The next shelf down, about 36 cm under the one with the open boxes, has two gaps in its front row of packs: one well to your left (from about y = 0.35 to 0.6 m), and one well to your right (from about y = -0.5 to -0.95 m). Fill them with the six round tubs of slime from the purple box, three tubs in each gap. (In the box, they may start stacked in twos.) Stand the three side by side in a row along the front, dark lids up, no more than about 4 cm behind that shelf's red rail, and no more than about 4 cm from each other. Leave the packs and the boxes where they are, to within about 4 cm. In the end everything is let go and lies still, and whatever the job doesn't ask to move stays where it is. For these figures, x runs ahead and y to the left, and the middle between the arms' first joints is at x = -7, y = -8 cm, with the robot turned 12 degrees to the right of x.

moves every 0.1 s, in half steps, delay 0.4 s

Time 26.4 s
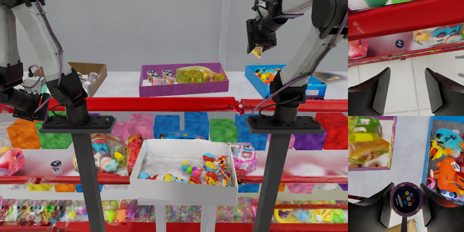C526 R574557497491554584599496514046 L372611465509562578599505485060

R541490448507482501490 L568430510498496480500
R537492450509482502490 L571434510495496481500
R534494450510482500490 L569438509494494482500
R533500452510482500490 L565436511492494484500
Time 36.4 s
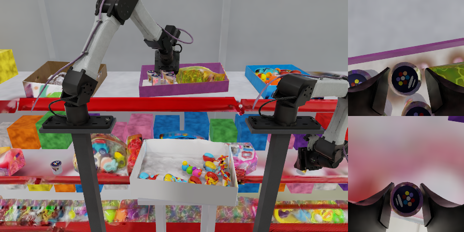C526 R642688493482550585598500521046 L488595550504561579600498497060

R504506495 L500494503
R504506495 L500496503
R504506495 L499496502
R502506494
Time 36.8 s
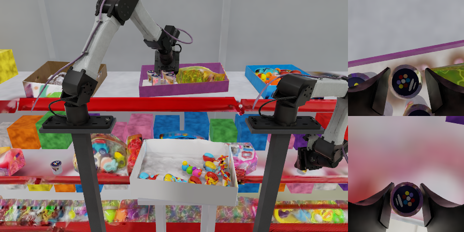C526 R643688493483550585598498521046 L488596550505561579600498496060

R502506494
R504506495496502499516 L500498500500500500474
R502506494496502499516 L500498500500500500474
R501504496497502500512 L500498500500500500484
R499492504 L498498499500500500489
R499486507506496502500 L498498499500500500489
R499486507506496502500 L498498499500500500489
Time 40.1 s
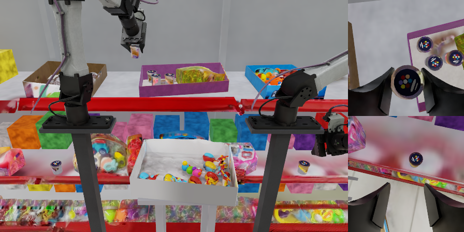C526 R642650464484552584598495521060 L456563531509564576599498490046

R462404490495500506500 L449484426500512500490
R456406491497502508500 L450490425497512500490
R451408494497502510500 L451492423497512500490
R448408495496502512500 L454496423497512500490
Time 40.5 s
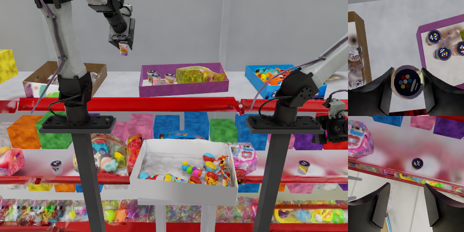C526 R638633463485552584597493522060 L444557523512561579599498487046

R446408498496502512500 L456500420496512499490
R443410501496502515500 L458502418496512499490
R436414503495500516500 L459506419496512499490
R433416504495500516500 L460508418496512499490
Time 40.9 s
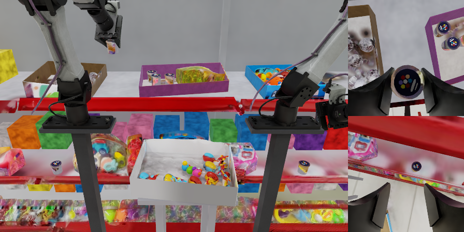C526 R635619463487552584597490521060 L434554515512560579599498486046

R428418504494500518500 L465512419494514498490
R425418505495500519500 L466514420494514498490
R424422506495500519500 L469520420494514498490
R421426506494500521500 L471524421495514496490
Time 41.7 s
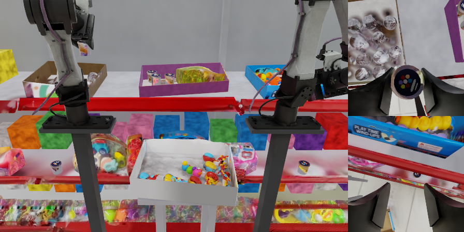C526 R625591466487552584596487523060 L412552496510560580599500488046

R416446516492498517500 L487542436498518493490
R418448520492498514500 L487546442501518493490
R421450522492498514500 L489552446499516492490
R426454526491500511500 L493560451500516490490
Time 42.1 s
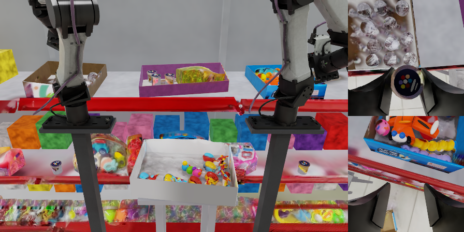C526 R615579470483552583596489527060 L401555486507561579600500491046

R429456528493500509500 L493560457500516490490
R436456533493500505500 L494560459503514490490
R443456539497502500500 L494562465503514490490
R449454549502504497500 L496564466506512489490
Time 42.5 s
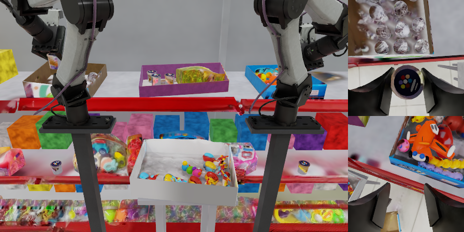C526 R603571474476553582594492533060 L392559478506562579600501492046

R451452553507506495500 L498564470506512489490
R451452558509506495500 L497566475507510491490
R452452564511508493500 L495564481508510493490
R454452568513510493500 L492564484511508496490
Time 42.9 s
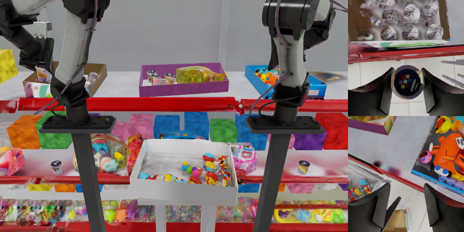C526 R587568479465557575591500542060 L382569470506564577600501492046

R453454572514512496500 L490564487511508496490
R453456575515512497500 L489564489511508496490
R452456577515512497500 L490564490511508496490
R448456579518514496500 L492564491511506496490
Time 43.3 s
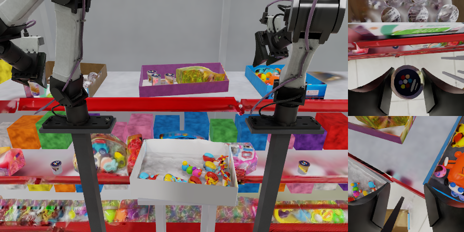C526 R574566484461559571588501548060 L377581464508565576600498491046

R444452581520514498500 L492564494512506497490
R441452581521514499500 L491564495512506497490
R440454583522514502500 L490564497512506497490
R437454583522514502500 L486560499511506499490
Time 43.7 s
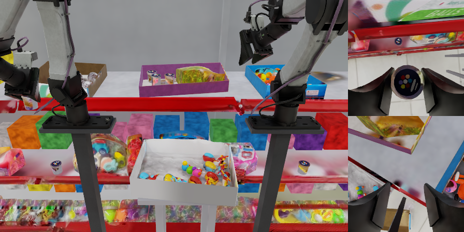C526 R563566490459562567586502551060 L370592460509565575600498490046

R436454582523514503500 L480556502511504499490
R433454582523514503500 L476556504510504500490
R431456581522514505500 L481558505511504499490
R430456580521514506500 L483560505511504496490
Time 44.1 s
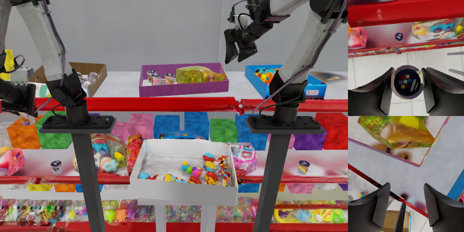C526 R551567497459564566585500552060 L367606457510565575599497489046

R426458577522514507500 L485562506511504496490
R423460575522514507500 L485562509509504495490
R422462573521514506500 L489560511509504495490
R421462575519514508500 L490562515511502493490
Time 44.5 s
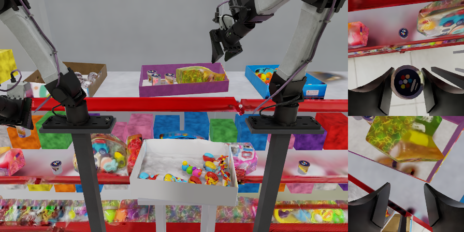C526 R539568504461564566585499553060 L361617456510565575599499487046

R420462572519514508500 L494562518509502492490
R420464569518514509500 L495564519510502490490
R418468565518514509500 L496562525510502490490
R416470564518514509500 L496562530509502489490
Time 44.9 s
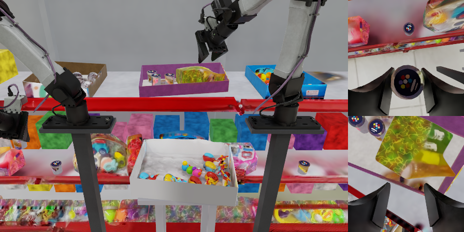C526 R527569511461564566585497552060 L354629455511565575599500486046

R418472562517514508500 L500560533510502487490
R416472561517512508500 L502560542508504486490
R415474560515512510500 L505560545508502483490
R415478556514512508500 L508558547509502482490
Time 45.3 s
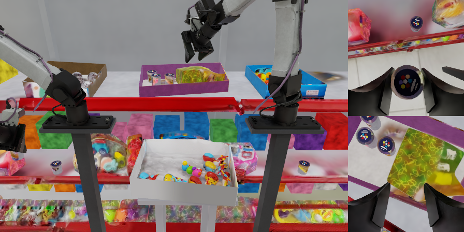C526 R514571518462564567586496551060 L348642456510565576599502485046

R416484551512512507500 L513560548508500481490
R418490545509512505500 L514560550508500481490
R428494540508512503500 L517554549509498479490
R450492532506512502500 L525538540509498479490
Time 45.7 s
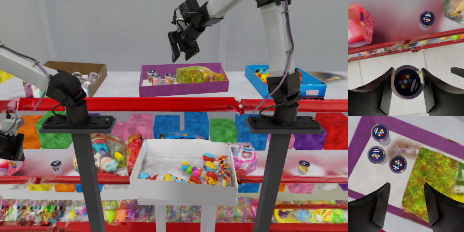C526 R500572524462562569586496551060 L342653460510565575598505483046

R462496526506512502500 L528530535509498479490
R467494525506512502500 L532524533508498481490
R467494525506512502500 L534526534508500481490
R470496522506510502500 L540524534508500481490
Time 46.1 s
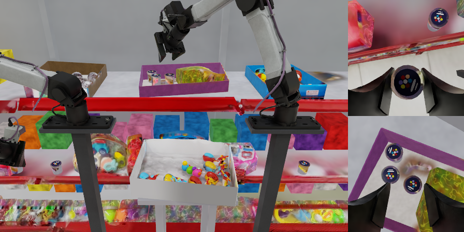C526 R486573530461560570586496550060 L338664465510565575598505482046

R475494519506510502500 L539520528508500481490
R479492517506510502500 L540516524508500481490
R481490518506510502500 L538514523508500481490
R481488518508510503500 L538512523508500481490
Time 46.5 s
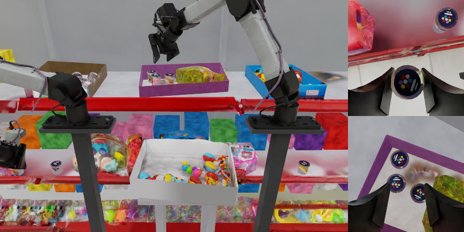C526 R481575532462560571587496549060 L336668468510565576598506483046

R481490518508508503500 L540512524506500479490
R482490516506508502500 L543512523506500479490
R486488514506508502500 L542508521506500479490
R492486514506508502500 L543504516508500481490
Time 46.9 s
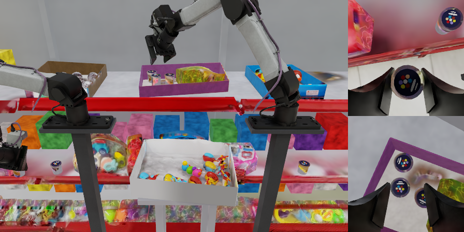C526 R477577533463561571587496549060 L335672470510565576598506483046

R496484512506510502500 L543502513508500481490
R496484512508510503500 L543500513508500481490
R494484513508508503500 L543500513508500481490
R496486512508508503500 L543500513508500481490
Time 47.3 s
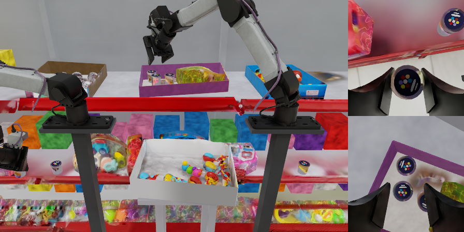C526 R475578534463561570587496549060 L335674471510564576598505483046

R496486512508506503500 L541500512506500482490
R497488510506506502500 L534500509504502485490
R495488509505504504500 L526500503501502488490
R494490508 L520500498499500492490
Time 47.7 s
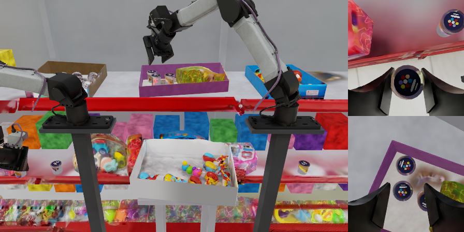C526 R475577534464561571588496548060 L335674471510563577598504483046

R495494503 L514502496498500493490
R496496502 L509502495
R496498502 L508502496
L504502498
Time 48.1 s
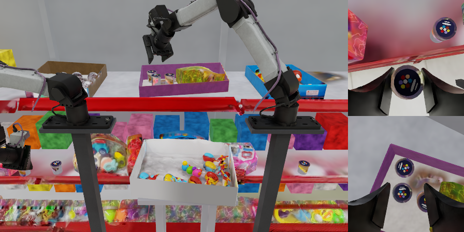C526 R475576535466559573589495545060 L339673473514561578598500483046

hold
hold
hold
hold
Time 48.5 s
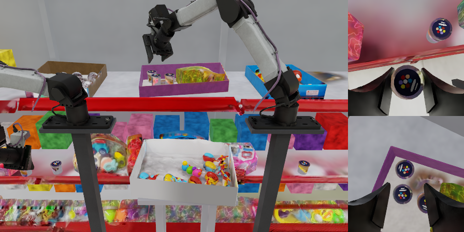C526 R475576535466558574589496545060 L340673473515561578598497483046

R494516508502500501500 L502510527
R486534517503502502500 L505518555
R485546522506502502500 L503522574
R483558528506504502500 L493530583499498507490
R484554530508506503500 L471530579501494511490
R485536529509506505500 L454524561502492514490
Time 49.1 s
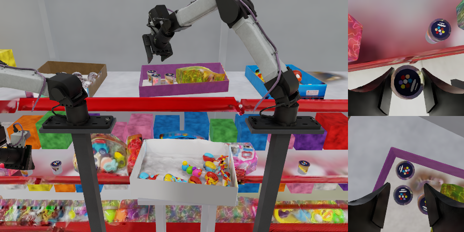C526 R474577536466557574589496545060 L341674474517561578598495482046

R488530529508504503500 L451522546502492517490
R489522527505502504500 L453520534502492517490
R489522527505502504500 L456520529500494516490
R495524522 L459518526500494516490
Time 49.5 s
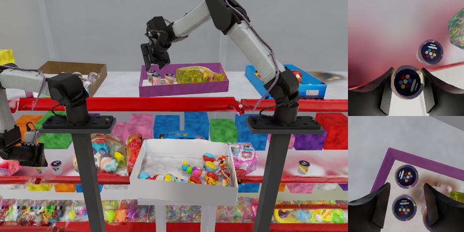C526 R472586539466557575590496544060 L348679485522560577597490479046

R500522516 L459510523500496516490
R503518515 L460506519502496517490
R505512517 L461506517503496515490
R505512517 L462508516503496515490
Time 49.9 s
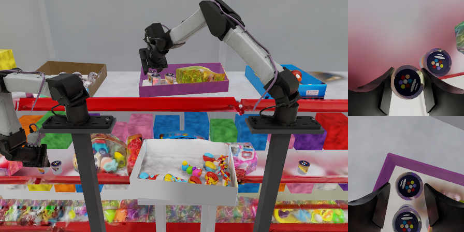C526 R468592543466554577590496543060 L348684490521560577598490481046

R504516514 L462510516503498515490
R504520514 L465508516502498517490
R506520512 L465506516502498517490
R504514511 L465502516502498517490
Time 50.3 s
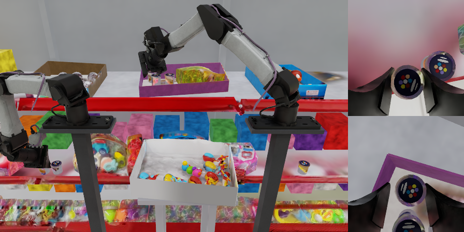C526 R467595544466554577590496543060 L348686491520560577598490482046

R505510507 L464502513502498514490
R505506507 L466502511502498514490
R506506505 L466502511502498514490
R506506505 L467502510502498514490
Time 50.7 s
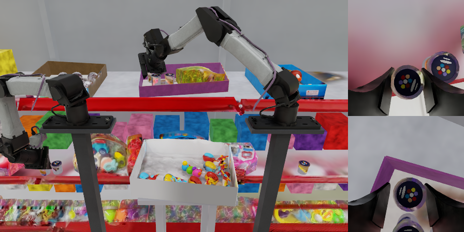C526 R467597545467553578591496542060 L348687492520560577598490482046

R505506504 L469502511500498513490
R503506502 L471502508500498513490
R502506501 L478502505499498512490
R502506501 L484500500499498507490
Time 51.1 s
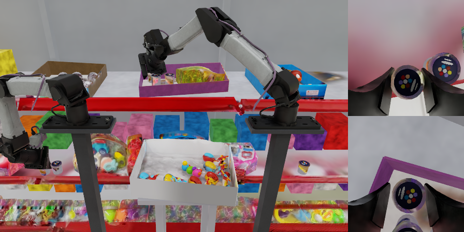C526 R467598546467553578591496541060 L348687492520560578598491482046

R502504501 L490500500
L496500499
hold
hold
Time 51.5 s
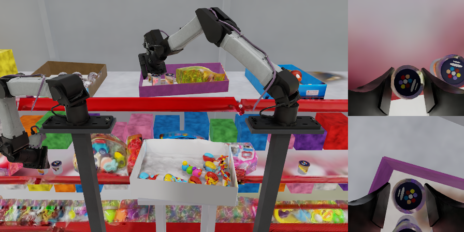C526 R467598546467553578591496541060 L345688493517560578598495482046

hold
R502498501500500500475 L498500499500500500515
R502498501500500500475 L498500499500500500515
R502498501501500498484 L498500499500500500512
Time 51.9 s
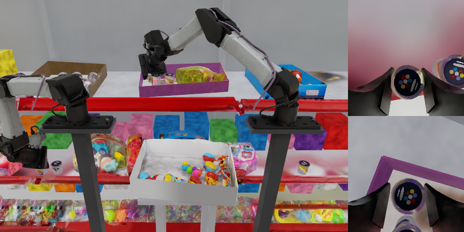C526 R467598546467554578591496542060 L344688493516561578598497483046

R501498498501500498490
R501498498501500498490
R500498500500500500490
R500482500 L501498493
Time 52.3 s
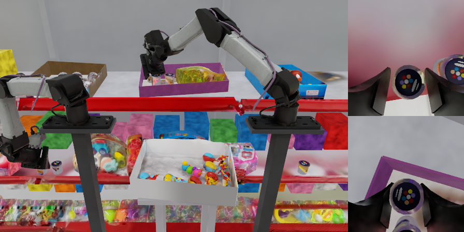C526 R467598546467554578591496542045 L344688493515561578598497483059

R500466500 L501498486
R500436500 L501498473
R500410500 L498498460
R500382500 L498496448
R500362500 L503496441
R503344500 L506486434501504496500
R503356500506500505490 L514484453502506494500
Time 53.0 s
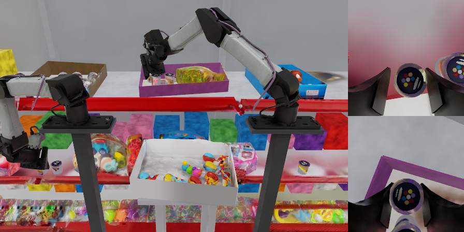C526 R468598546467554577591496542045 L343688493515561578599498483059

R504352498506500505490 L516476451503508492500
R530366488505500504490 L507456449505508494500
R555374479 L501438440505508494500
R576382471505498504490 L499416446505506497500
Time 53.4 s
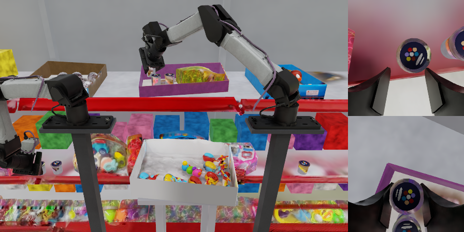C526 R467592546468557576591494542045 L339689484511562577599500485059

R585392470503498505490 L493396464507508501500
R584404472507496508490 L498388483509512502515
R575412473508494509490 L505390491509512502515
R570416469510494510490 L519394492508512499509
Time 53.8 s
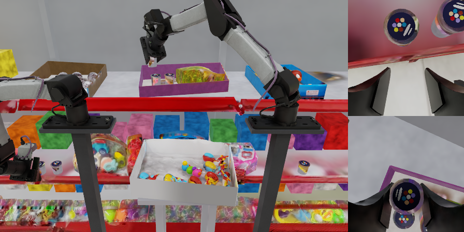C526 R471578545468557576590494542045 L342689472514564576599496485059

R568412469511494511490 L529396489507510495500
R569412468513494513490 L527396488507510495500
R570414469513494513490 L526394490507510498500
R572418467514492511490 L527394491507510498500
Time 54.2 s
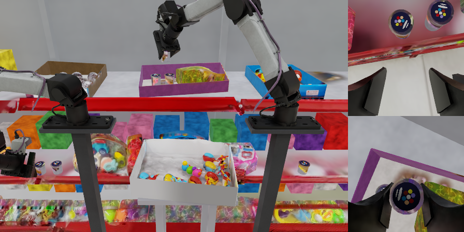C526 R486572540469560574590494543045 L342677467515564576598498482074

R571424465513492510490 L532396492507510498500
R571428462513492510490 L535398492507510495500
R569432460511492509490 L536400493507508495500
R569436458511492509490 L539398495505508494500
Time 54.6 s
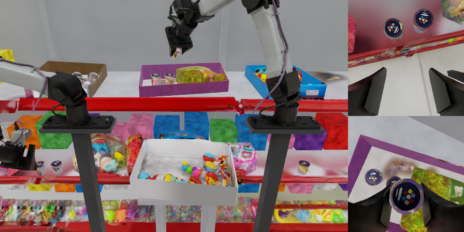C526 R499568535468559574590494544045 L346666465519563575597498477074

R569438458511492509490 L542398495505508494500
R570444453511492509490 L542398495505508494500
R570446453511492509490 L544400496505508494500
R570452450509492507490 L547400496503508492500
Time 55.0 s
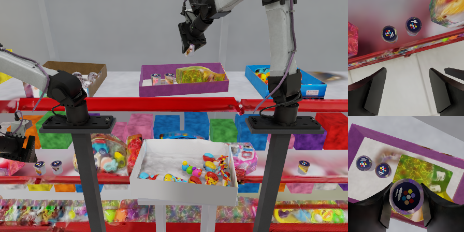C526 R512563530466559574589495545045 L350655463521563575596499473074

R568454449509490507490 L548400497503508492500
R568460446508490506490 L551402500503508492500
R569466442506490505490 L554402499503510492500
R568474436503490502490 L557404502502510491500
